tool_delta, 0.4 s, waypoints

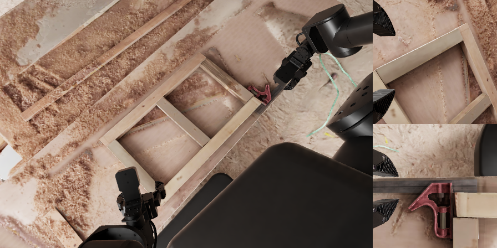R 379 891 483, -1 100 0, -72 0 69, 35. L -137 818 71, -13 88 45, 96 0 28, 85. Camera 940, 0 94 33, 100 0 0

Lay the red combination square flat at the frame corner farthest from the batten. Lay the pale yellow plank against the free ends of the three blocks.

R502504444500500499501 L500500500500500500501
